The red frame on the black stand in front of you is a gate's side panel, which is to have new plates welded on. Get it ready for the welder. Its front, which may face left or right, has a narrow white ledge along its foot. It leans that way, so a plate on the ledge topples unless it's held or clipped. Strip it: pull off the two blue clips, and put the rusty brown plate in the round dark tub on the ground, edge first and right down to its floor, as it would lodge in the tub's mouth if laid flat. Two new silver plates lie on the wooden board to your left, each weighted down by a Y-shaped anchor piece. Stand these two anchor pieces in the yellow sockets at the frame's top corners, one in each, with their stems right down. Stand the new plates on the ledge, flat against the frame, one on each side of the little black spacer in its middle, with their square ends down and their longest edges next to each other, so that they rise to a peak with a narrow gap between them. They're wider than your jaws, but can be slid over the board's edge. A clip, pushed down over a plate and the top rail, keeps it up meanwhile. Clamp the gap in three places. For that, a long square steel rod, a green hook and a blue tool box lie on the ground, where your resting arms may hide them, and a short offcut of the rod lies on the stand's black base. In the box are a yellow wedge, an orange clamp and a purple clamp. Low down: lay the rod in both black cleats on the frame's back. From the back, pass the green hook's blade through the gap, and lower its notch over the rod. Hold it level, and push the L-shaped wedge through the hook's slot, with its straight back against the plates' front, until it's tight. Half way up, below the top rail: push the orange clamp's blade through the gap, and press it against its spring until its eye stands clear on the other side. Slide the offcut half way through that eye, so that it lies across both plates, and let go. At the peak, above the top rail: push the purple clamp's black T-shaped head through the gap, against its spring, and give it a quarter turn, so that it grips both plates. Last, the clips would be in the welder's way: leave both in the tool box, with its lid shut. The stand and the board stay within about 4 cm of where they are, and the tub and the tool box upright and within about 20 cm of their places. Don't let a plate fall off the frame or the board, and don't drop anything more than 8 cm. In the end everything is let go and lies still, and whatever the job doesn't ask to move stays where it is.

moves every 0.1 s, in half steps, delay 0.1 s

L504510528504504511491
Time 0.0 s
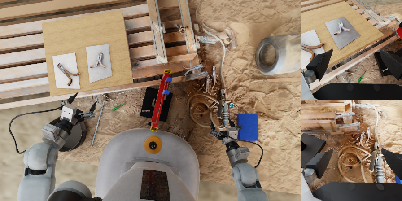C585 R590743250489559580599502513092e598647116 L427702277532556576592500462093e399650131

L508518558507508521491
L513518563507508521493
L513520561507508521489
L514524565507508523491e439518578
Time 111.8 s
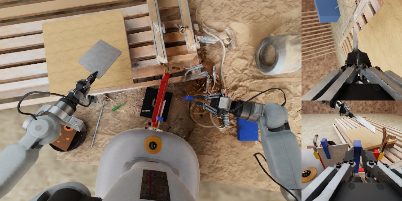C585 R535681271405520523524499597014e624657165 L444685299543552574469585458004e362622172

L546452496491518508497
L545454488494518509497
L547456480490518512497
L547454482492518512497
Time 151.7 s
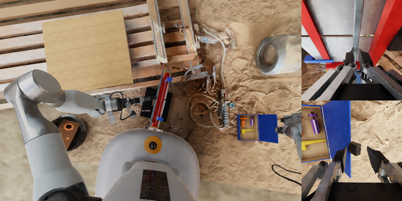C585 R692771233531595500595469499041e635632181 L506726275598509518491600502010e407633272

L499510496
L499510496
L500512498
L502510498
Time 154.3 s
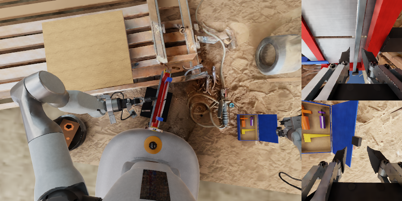C585 R685762231533594507593466516041e637621174 L506730275598509517491600502023e408635271

R462510475497462497500 L468498495
R463512481497464497500 L439494491
R481508486498480498500 L454498494
R483508489498480498500 L461484492492492502500
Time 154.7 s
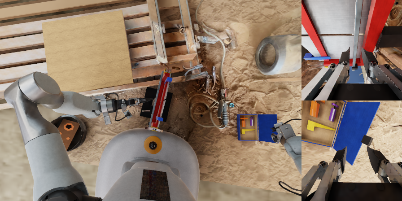C585 R679763228534593513586464537041e637618171 L498730274598510517490599502023e404633270

R486506493497472497500 L452466488489488504500
R485508487496478499500 L454474487489490506500
R488508492496480499500 L463466488487488505505
R491510496495474497500 L454458485483482508505e434440461
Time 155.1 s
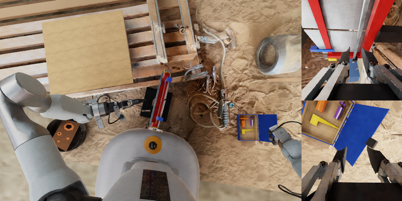C585 R678764227534593517576463553041e637617170 L489723272596515525486599493024e395624266

R491510494495476497500 L454458485483482508500e433440455
R488512492495478497500 L458454484485482505500
R487512495495474497500 L454450485483482506500
R487512495496476499500 L457456482483482506500
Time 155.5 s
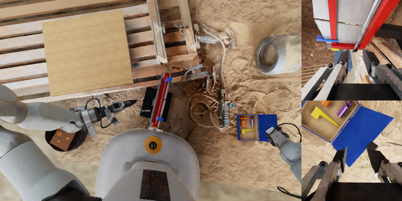C585 R676766227533592520564462567041e637617170 L478715270590525535482596479027e384611257

R489512494496476499500 L458456486485482505505
R491512494495474497500 L452456484483480508505
R492510493495478497500 L458462486485484507500
R492510493495474497500 L457466482482482504500
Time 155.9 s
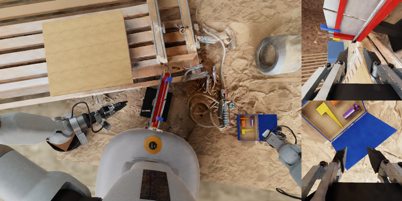C585 R675768226531592523550463578041e637618171 L469707267584534543480592466032e378597248

R493512495495468495500 L444470479481478506500e505430474
R494510493497480497500 L464478483487486505500e504452483
R492510493495478497500 L466486483488486503505
R491512494495468495500 L448492478484480503505
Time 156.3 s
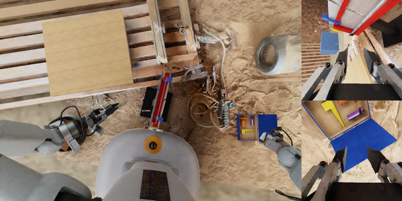C585 R673770226529592527532464588041e637618171 L459703264576541550483587454033e379586245

R490516492493464495500 L442506469480476502505
R490516492493464495500 L445514471482478502500
R492514493495466495500 L447530470485478499500
R492514491493466495500 L451540470487478497500
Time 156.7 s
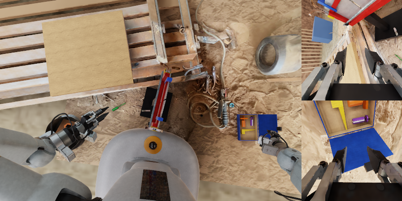C585 R671772226525592531506467594041e637619171 L448705258567549556491581441037e379585243

R494510493495480497500 L467530478489486498500
R495508495497482497500 L472534483494490499500
R493510495495474495500 L467548478493486497500
R494510493495478497500 L466548476491486498500
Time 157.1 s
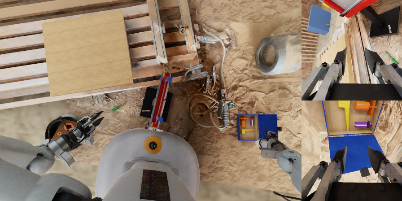C585 R670774225522592531487471595041e637620172 L441714254562551560499576435037e373592238

R495508495498480498500 L469550480493488495500
R495510495495478497500 L471558480495488495500
R494512493495476497500 L466564476495486497500
R491510496495474497500 L470564482493486495500
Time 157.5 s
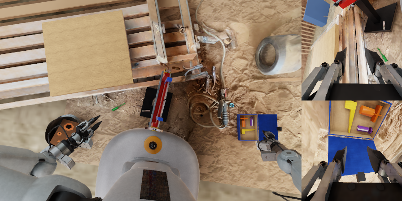C585 R668776225519593533471473592041e637622172 L435725249557552563508573432037e365603226

R494508493495474495500 L472566483491488496500
R493508495495478497500 L473560487493488495500
R493510497495476497495 L474562491491488496500
R494510499497472497495 L476568493489486496500
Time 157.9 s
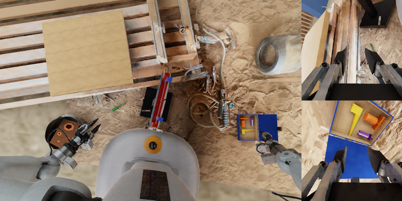C585 R667778224515593533450478584038e637623173 L430740245553555564519566427037e359614209

R495508497497478497500 L480556500491488498500
R495510495495478497500 L482558504489488496500
R491510498495472497500 L484566510485488495500
R496508499495478497500e498510492 L485552507487490497500
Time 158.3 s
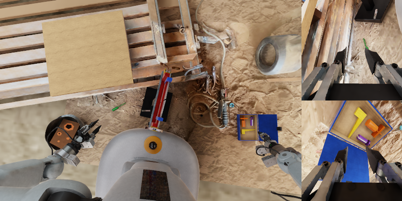C585 R665780224512594533437481575036e636624174 L428751244550560562526558423037e359621197

R497508497495478497500e498510492 L489552515487490497500
R493510497497472495500 L496564517481488496500
R495508495497478497500 L496550519487490497500
R493510495495480497500 L499548525485492497500
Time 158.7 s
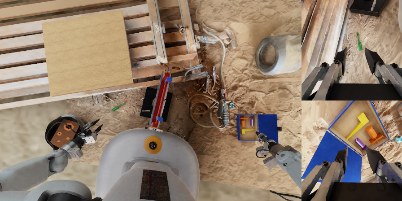C585 R664782224508594532423486562036e636626174 L427764247548566558534546418037e360631189

R493512495495474495500 L501562524476490495500
R492510500497478497500 L502546526483492496500
R493512497497478497500 L502548528483494497500
R491514498497474497500 L506560529477492497500
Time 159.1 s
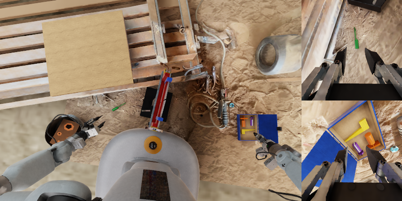C585 R663784223506595531413490549036e636628174 L429774250547573550539533414037e362639186

R489514498497478497500 L505550534481492496500
R489516498497476495500 L507550531479492496500
R485518497495472495500 L507560531475492497500
R485516497497478497500 L507548533481494496500e529562500
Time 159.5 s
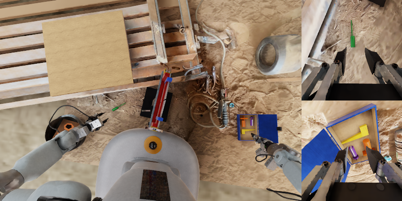C585 R660787222503596529405494531036e636630176 L431785256547579539545516412037e367650186

R489516498497482497500 L502544530483494497500e529556502
R489516496497482497500 L500542527483492497500
R487514499498484498500 L502534526485494497500
R491512498500486498500 L499532516487496499500
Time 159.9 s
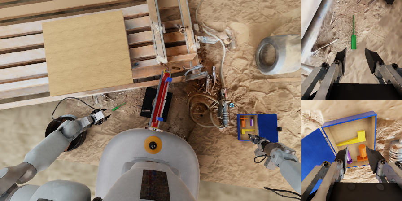C585 R657790222502596527402497519036e635633177 L433793261548582531549504413037e372660187

R494508499500490498500 L499526515490496500500
R495506497 L498516509494496499500
R493508497498492498500 L499506504
R493510495498488498500 L500504498
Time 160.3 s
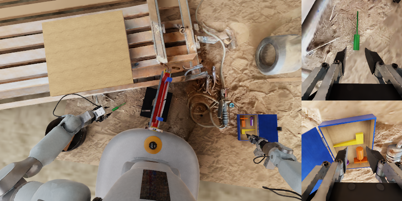C585 R656792222501596527401498512036e635634178 L433797263548583528551500414037e374664189

R491510498500488498500
R493510497500488498500
R491510498498488498500
R492510500498488498500
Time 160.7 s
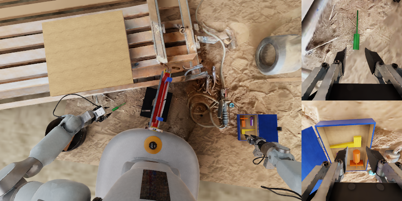C585 R654794221500597526400499503036e635635178 L433797263548583528551500414037e374664189

R496506499500494498500
hold
hold
R497500497
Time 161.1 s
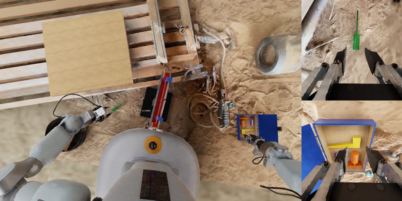C585 R654795222501597526400500501036e634636179 L433797263548583528551500414037e374664189

R497500497
hold
hold
hold
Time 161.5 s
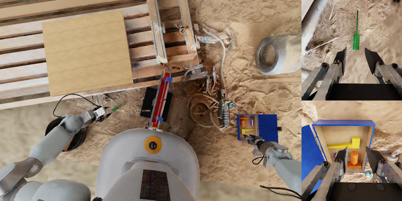C585 R654795221500597526400500501036e634638180 L433797263548583528551500414037e375666190

hold
R501524506 L515518505500504502500
R504548509 L531538510500508502500
R500550510 L531540512
R506538509 L515536511
R509524506 L506524507
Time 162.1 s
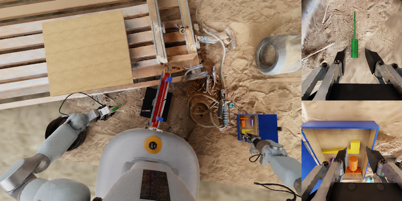C585 R654803223500597526400500500036e632644182 L439804265549583527548500412037e379671192

R505516505 L505516503
R504508501 L500508502
hold
R500500502500498500464 L498500500500500500462
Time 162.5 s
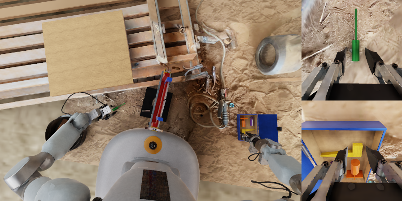C585 R654805224500597526400500501036e631647183 L439806266548583527548500412037e381673193

R500500502500498500464 L500500500500500500462
R500500502500500500475 L498500502500500500473
R501500504500500500481 L498500502500500500485
R500500502500500500481 L500500500500500500485
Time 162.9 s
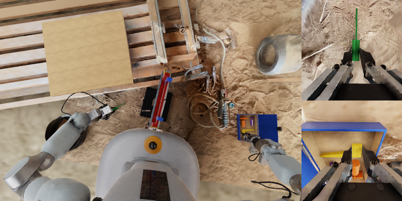C585 R654805224500597526400500500020e631647183 L439806266548583527548500412016e381673193

R500500502500500500481 L500500500500500500485
R500476500 L500474500
R500450500 L500450500
R502438500 L503436505
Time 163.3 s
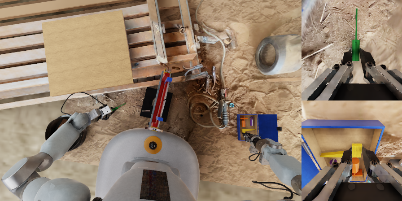C585 R655801224500597525400500500020e632643182 L438802265548584526548500412016e379670192

R496438501 L507434505
R494464501 L506458501
R493488504 L505484503
R492500502 L504498499e502504491
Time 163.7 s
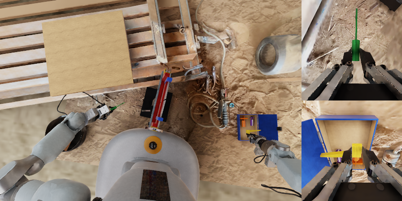C585 R655793223500597526400500500020e635635179 L439794266548583526548500412016e375665191

Le502504491
hold
hold
hold
